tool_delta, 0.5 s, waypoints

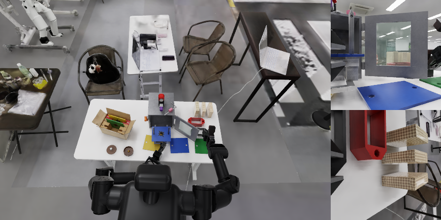R 377 1347 690, 5 55 83, 100 1 -6, 28. L 18 1291 538, 49 2 87, -1 100 -1, 19. Camera 1380, 2 83 56, 100 -2 0

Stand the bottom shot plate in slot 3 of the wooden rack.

R500501500500500500517 L502500503502500500501
